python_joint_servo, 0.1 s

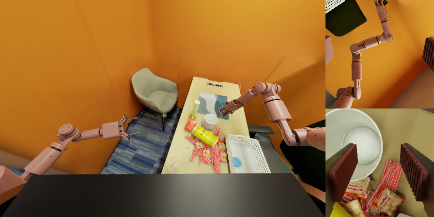R joints -65 56 102 -73 43 93 -3, 593 -468 155, 25 12 -96, 3 -99 -12, 43. L joints -81 -85 94 -106 -101 58 -59, 408 141 285, 22 -98 0, 80 18 57, 81. Torso joints 188. Base. Camera 60 0 795, 69 0 -73, -1 -100 0
right.servo_j([-1.136, 0.970, 1.788, -1.279, 0.747, 1.626, -0.060])
right.gripper.move(0.043)
left.servo_j([-1.405, -1.488, 1.634, -1.843, -1.764, 1.016, -1.024])
left.gripper.move(0.081)
torso.move(0.188)
base.move(0.000, 0.000, 0.000)

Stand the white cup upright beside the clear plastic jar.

right.servo_j([-1.136, 0.983, 1.783, -1.255, 0.739, 1.597, -0.068])
right.gripper.move(0.042)
